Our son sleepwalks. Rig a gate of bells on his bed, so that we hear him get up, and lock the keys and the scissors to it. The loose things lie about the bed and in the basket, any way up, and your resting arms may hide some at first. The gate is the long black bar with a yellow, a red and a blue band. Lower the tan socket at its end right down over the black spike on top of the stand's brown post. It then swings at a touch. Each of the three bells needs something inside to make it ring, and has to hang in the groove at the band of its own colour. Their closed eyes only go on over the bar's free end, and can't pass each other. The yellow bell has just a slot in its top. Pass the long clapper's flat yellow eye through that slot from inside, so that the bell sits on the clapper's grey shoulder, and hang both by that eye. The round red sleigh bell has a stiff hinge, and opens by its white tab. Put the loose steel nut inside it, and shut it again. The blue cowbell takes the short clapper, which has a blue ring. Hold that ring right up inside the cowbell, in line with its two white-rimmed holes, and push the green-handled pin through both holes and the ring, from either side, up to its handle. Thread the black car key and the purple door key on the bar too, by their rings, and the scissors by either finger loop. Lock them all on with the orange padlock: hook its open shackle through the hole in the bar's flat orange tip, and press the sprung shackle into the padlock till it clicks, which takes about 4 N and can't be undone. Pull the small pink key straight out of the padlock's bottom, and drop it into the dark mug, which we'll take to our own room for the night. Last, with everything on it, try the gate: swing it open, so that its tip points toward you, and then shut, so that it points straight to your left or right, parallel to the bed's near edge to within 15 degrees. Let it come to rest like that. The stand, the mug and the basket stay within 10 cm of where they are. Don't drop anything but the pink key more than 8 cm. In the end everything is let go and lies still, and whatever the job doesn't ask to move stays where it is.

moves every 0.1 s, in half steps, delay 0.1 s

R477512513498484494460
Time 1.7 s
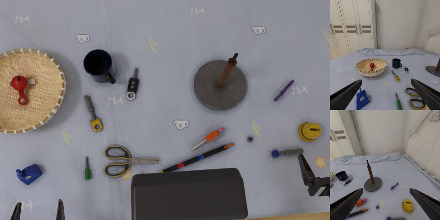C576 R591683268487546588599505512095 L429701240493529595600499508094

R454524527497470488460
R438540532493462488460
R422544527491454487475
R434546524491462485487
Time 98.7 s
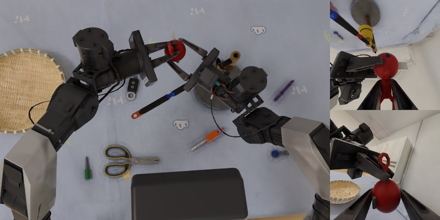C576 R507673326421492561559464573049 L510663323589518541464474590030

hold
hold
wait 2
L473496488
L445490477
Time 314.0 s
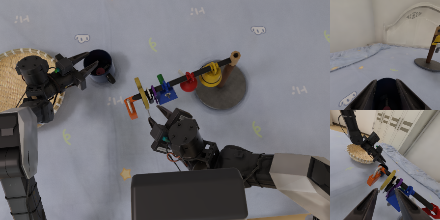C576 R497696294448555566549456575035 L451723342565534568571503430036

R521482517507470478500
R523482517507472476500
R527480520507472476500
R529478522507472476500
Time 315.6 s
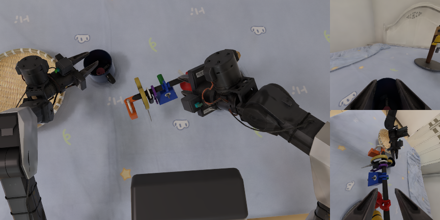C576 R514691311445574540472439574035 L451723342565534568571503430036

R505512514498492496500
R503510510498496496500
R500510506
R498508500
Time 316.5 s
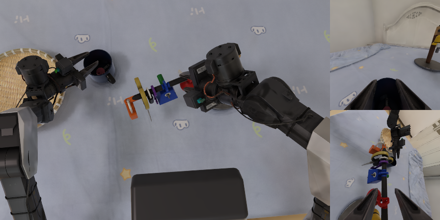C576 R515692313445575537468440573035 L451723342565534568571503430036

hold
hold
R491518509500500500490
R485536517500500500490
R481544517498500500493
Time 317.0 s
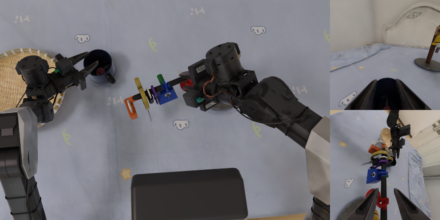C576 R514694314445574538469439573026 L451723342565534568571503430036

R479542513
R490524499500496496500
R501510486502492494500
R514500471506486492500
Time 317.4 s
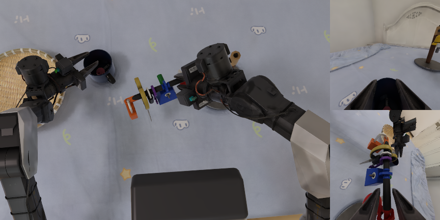C576 R512700315446576536465441572025 L451723342565534568571503430036

R522492461511482491500
R531492450511478487500
R537492448513476485500
R543492451513476485500
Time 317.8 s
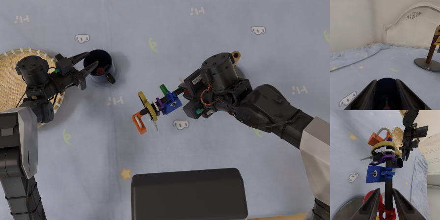C576 R516700307447578534449439561025 L451723342565534568571503430036

R547492453515478485500
R551492455515478485500
R553492457515476485500
R554492463515476485500
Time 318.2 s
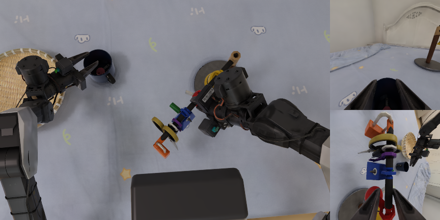C576 R525700299450580533433440543025 L451723342565534568571503430036

R556490467517478485500
R560490474519478485500
R564492476519478485500
R565492482519478485500
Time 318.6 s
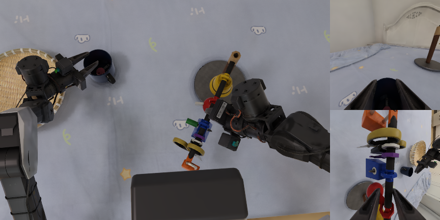C576 R534700294453581534421444525025 L451723342565534568571503430036

R565492486519478485500
R561492492519480485500
R558494496519480485500
R544494499515486487500
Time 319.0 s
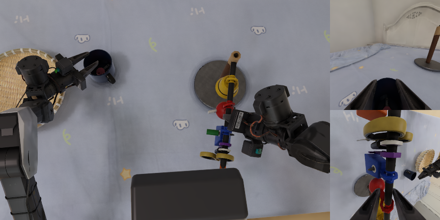C576 R546700292457582537412453500025 L451723342565534568571503430036

R534494498511492491500
R508494498502500500500
R490496497496508508500
R466496500489516513500
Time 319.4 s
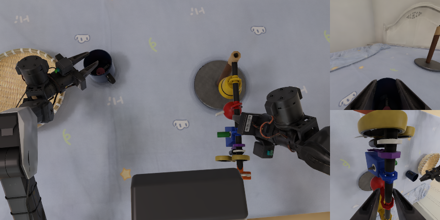C576 R550700292458582539411455499025 L451723342565534568571503430036

R452498501483520515500
R441500506481522517500
R435504510481524519500
R433504516481524519500
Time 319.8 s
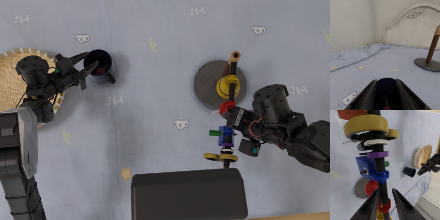C576 R540699293455581536419445521025 L451723342565534568571503430036

R435502520481522517500
R438504526483522515500
R438504528483524515500
R442504535483524515500
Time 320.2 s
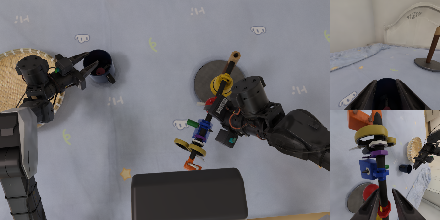C576 R529699297451580534432440543025 L451723342565534568571503430036

R444504539485524515500
R447504543485524517500
R449504545487524517500
R455504547487524517500
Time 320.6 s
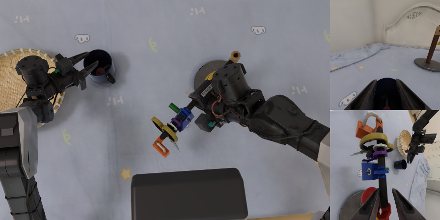C576 R519699305448578535448439560025 L451723342565534568571503430036

R459504550487524515500
R465504554487526517500
R466504558487526517500
R474504559489524517500
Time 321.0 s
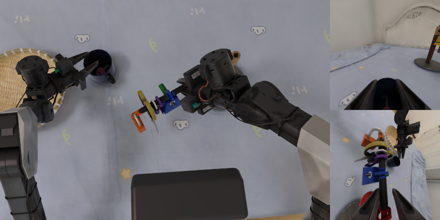C576 R512699315446575537468440573025 L451723342565534568571503430036

R479504553491522515500
R485504541493518512500
R490502533493514510500
R494502528493510510500
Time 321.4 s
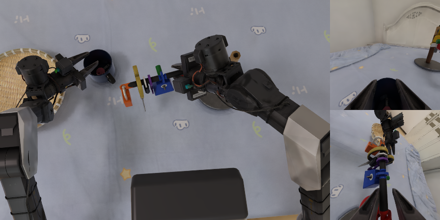C576 R509699323444572541483442580025 L451723342565534568571503430036

R494502526496510508500
R497502520498510506500
R497500518498508506500
R499500516498508504500
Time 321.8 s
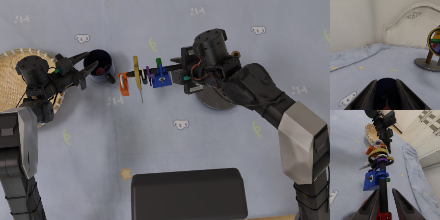C576 R508699327443571542491444582025 L451723342565534568571503430036

R499500518498508506500
R499500518498508506500
R499498512
R500500506
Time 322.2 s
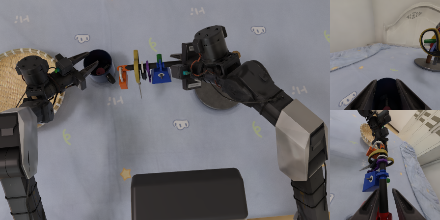C576 R508699330443570543496445583025 L451723342565534568571503430036

hold
hold
hold
hold
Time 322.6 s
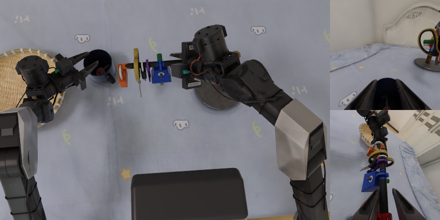C576 R508699330443570543496445583025 L451723342565534568571503430036

hold
hold
hold
hold
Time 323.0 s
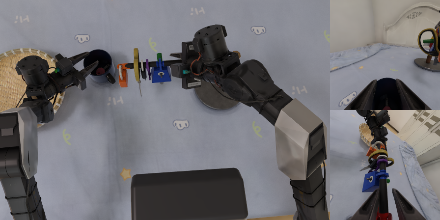C576 R508699330443570543496445584025 L451723342565534568571503430036

hold
hold
hold
hold
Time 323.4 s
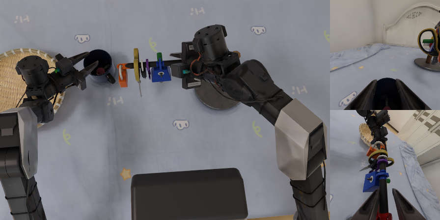C576 R508699330443570543496445584025 L451723342565534568571503430036

hold
hold
hold
hold
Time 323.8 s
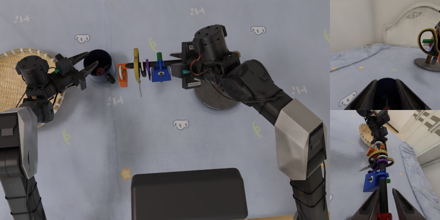C576 R508699330443570543496445584025 L451723342565534568571503430036

hold
hold
hold
hold
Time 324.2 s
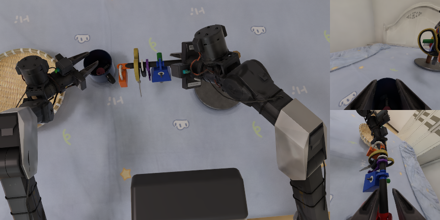C576 R508699330443570543496445584025 L451723342565534568571503430036

hold
hold
hold
hold
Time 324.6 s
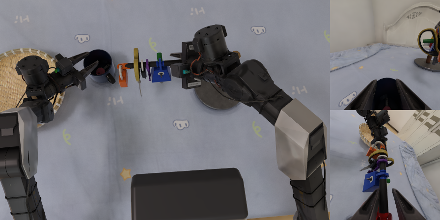C576 R508699330443570543496445584025 L451723342565534568571503430036

hold
hold
hold
hold
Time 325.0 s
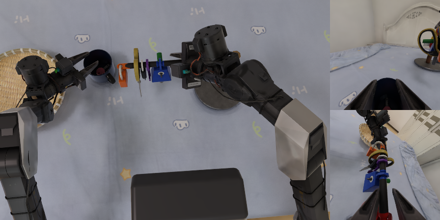C576 R508699330443570543496445584025 L451723342565534568571503430036

hold
hold
hold
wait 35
R521474483500500500512
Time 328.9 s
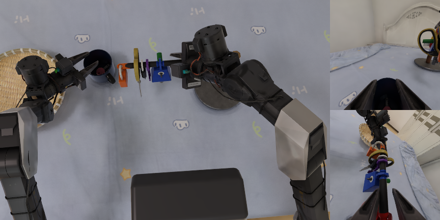C576 R508699330443570543496445584025 L451723342565534568571503430036

R542448468500500500512
R555424459502500500507
R557412459
R536440474
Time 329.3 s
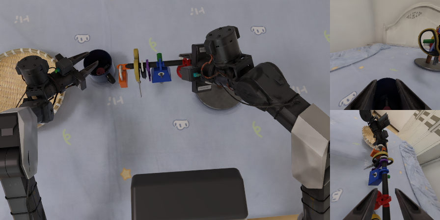C576 R516690324444571543496446584036 L451723342565534568571503430036

R517472489
R502496496
R500504496
R498502496
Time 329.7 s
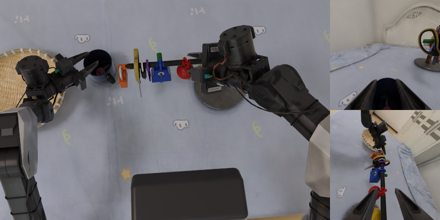C576 R518686323443569544497445583036 L451723342565534568571503430036

R498502496
hold
hold
hold
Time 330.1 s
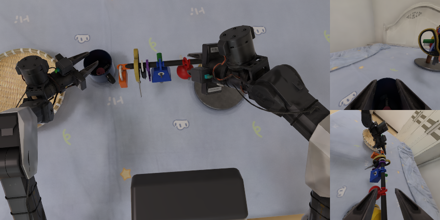C576 R518686323443570544497445583036 L451723342565534568571503430036

hold
hold
hold
hold
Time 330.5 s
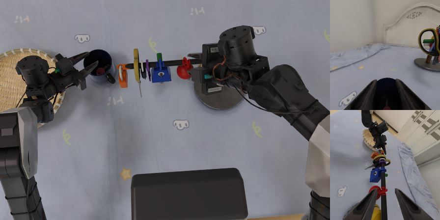C576 R518686323443570544497445583036 L451723342565534568571503430036

hold
hold
hold
hold
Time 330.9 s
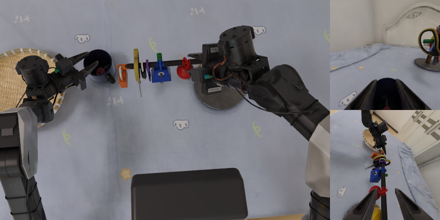C576 R518686323443570544497445583036 L451723342565534568571503430036

done
